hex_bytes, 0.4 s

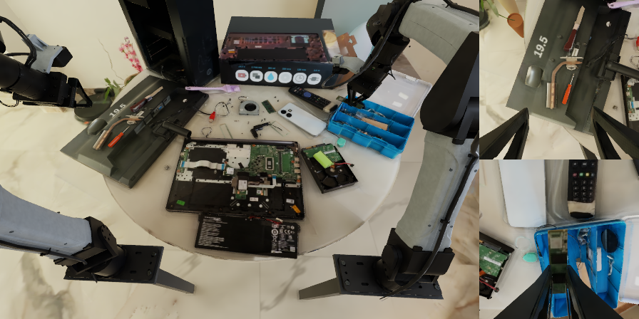R 325 438 510, -6 99 11, 69 -4 73, 18. L -416 347 420, 6 87 49, 99 0 -13, 70. Camera 556, -2 82 57, 100 3 0

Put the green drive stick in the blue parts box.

63F9967E08047A67AAFFF800800800800800800484
